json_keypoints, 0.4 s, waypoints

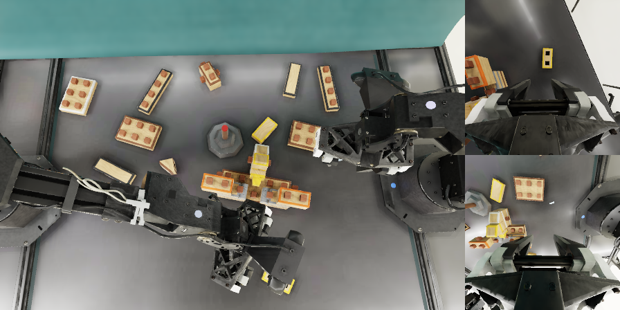R 30 -237 151, 1 -1 -100, -22 -98 1, 51. L -133 -59 83, -24 -39 -89, -89 45 5, 51. Camera -120 -7 704, 29 -2 -96, -3 -100 1
{"right": {"points": [28.9, -235.3, 270.8, 37.5, -202.2, 150.5, 21.9, -271.0, 151.2]}, "left": {"points": [-103.3, -12.7, 189.6, -164.0, -43.0, 84.6, -101.2, -74.9, 81.1]}}

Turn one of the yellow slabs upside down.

{"right": {"points": [30.0, -234.3, 267.6, 38.5, -202.7, 146.8, 22.6, -271.7, 148.4]}, "left": {"points": [-127.3, -19.4, 154.6, -187.6, -52.5, 50.2, -126.1, -86.8, 49.3]}}
